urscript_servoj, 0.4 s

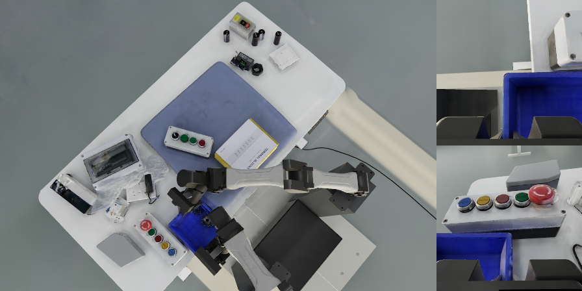R joints 43 154 134 -21 -42 -24, 400 260 37, -5 87 -49, 99 0 -11, 13. L joints -13 87 52 -65 -29 -102, 213 247 54, -4 50 -87, 100 -4 -7, 12. Camera 268 211 1292, 16 -17 -97, -73 -68 0
servoj([0.7459, 2.6938, 2.3308, -0.3641, -0.7403, -0.4115]) # right
rq_move(212) # right
servoj([-0.2213, 1.5161, 0.9068, -1.1312, -0.5001, -1.7767]) # left
rq_move(215) # left

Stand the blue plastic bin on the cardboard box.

servoj([0.7414, 2.6722, 2.3700, -0.3540, -0.7230, -0.4509]) # right
rq_move(255) # right
servoj([-0.2155, 1.4863, 0.9361, -1.1103, -0.5129, -1.7767]) # left
rq_move(255) # left
